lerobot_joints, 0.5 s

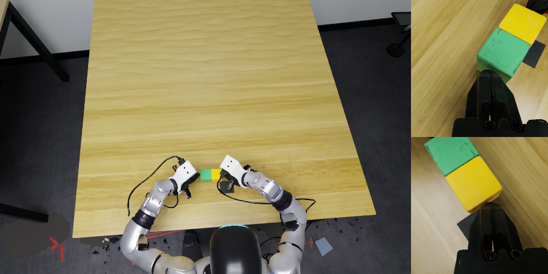R joints -70 -35 29 -8 53 79 13, 328 -3 92, 36 56 -75, 85 -53 1, 0. L joints -47 64 -21 -11 -51 45 -35, 327 99 93, 44 -67 -60, -84 -54 -1, 0. Camera 58 60 1086, 39 1 -92, -2 -100 -1
{"right_j1.pos": -69.7, "right_j2.pos": -35.1, "right_j3.pos": 28.6, "right_j4.pos": -8.0, "right_j5.pos": 52.6, "right_j6.pos": 79.3, "right_j7.pos": 13.0, "right_grip.pos": 0, "left_j1.pos": -46.8, "left_j2.pos": 63.6, "left_j3.pos": -21.5, "left_j4.pos": -11.2, "left_j5.pos": -50.6, "left_j6.pos": 44.6, "left_j7.pos": -34.7, "left_grip.pos": 0}

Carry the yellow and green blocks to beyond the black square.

{"right_j1.pos": -75.7, "right_j2.pos": -42.0, "right_j3.pos": 39.2, "right_j4.pos": 9.8, "right_j5.pos": 42.4, "right_j6.pos": 59.3, "right_j7.pos": 34.9, "right_grip.pos": 0, "left_j1.pos": -62.4, "left_j2.pos": 49.8, "left_j3.pos": -31.0, "left_j4.pos": 4.2, "left_j5.pos": -44.0, "left_j6.pos": 45.3, "left_j7.pos": -35.8, "left_grip.pos": 0}
